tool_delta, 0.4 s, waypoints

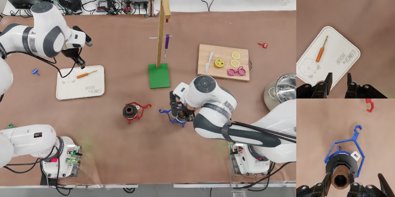R 180 877 259, -1 100 2, -9 -2 100, 36. L -357 779 483, 0 100 0, 72 0 -70, 28. Camera 1045, -1 93 36, 100 1 0

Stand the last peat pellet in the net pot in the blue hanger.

R503499505502500500464 L500500500500500500501
